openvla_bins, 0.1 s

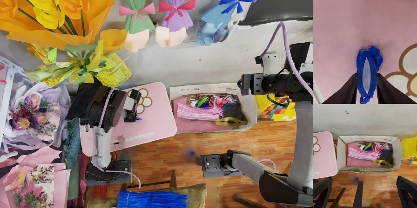R 345 -77 582, -2 -17 98, 100 -8 1, 90. L -164 79 998, -18 30 94, -3 -95 30, 26. Camera 1029, -1 -29 -96

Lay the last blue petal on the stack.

128 128 128 128 128 128 255 128 128 129 128 128 128 58
